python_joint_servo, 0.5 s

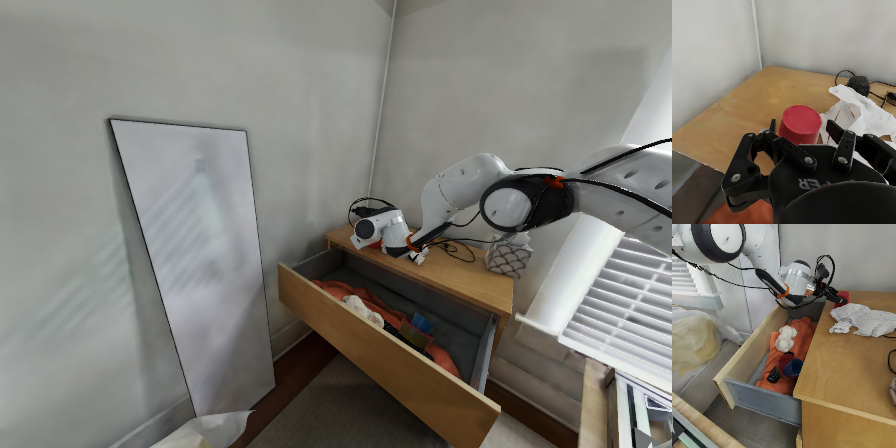R joints -4 67 -6 -62 -88 137 -59, 846 -243 56, 46 -79 -41, -86 -51 2, 88. Camera 245 522 461, 72 -60 -36, -62 -78 8
arm.servo_j([-0.070, 1.161, -0.103, -1.084, -1.535, 2.388, -1.038])
arm.gripper.move(0.088)

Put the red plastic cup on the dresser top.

arm.servo_j([-0.085, 1.202, -0.082, -1.019, -1.499, 2.383, -1.070])
arm.gripper.move(0.035)
